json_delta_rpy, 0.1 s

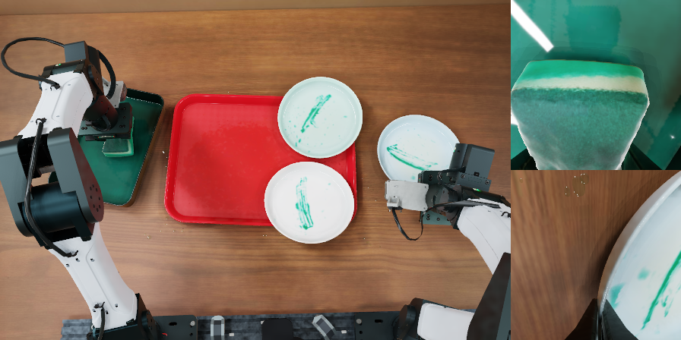R 271 -317 29, 36 -4 -93, 93 -5 36, 4. L 411 333 40, 3 0 -100, 4 -100 0, 45. Camera 32 30 898, 32 0 -95, -1 -100 -1

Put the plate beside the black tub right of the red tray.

{"right": {"position": {"x": -0.4, "y": 0.4, "z": -0.2}, "rotation": {"roll": 0.1, "pitch": 0.2, "yaw": 0.1}, "grip": 0.00}, "left": {"position": {"x": 0.5, "y": -0.1, "z": 0.2}, "rotation": {"roll": 0.0, "pitch": -0.1, "yaw": 0.0}, "grip": 0.00}}
